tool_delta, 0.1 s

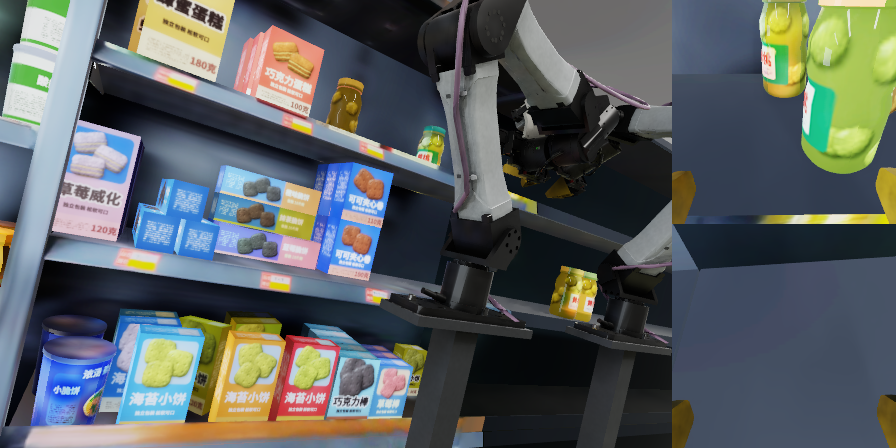R 474 -214 1028, -39 57 72, 89 2 46, 94. L 274 -200 815, -46 11 88, 89 -2 46, 93. Camera 91, 0 -1 100, 97 -23 0

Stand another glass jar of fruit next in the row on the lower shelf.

R500500500 L492453512516498521501
